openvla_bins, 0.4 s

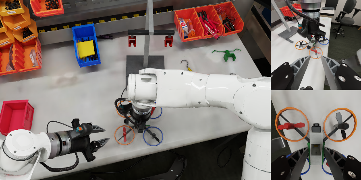R 23 132 907, -4 49 87, 2 -87 49, 39. L -111 162 768, 66 2 75, 46 78 -43, 29. Camera 916, 0 -47 -88

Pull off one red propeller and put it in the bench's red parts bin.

129 130 135 131 132 125 0 128 128 128 128 128 128 91
